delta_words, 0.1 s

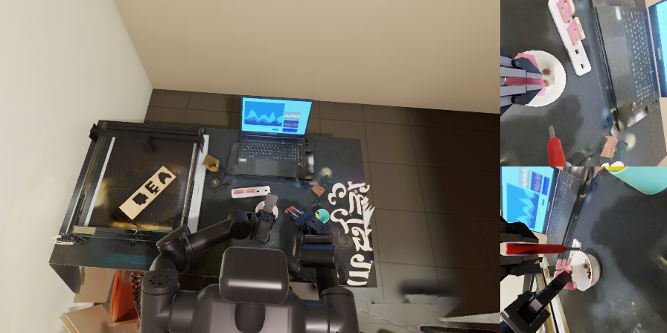R 202 1167 317, -45 63 63, -81 1 -58, 16. L 102 1255 333, 18 84 52, 94 1 -34, 10. Camera 1363, 2 91 41, 100 -2 0

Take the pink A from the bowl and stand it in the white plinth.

R right 39 up 28 away 16 tipnear 1 tipright 1 close 16 L left 10 down 6 near 45 tipaway 1 tipright 1 close 10
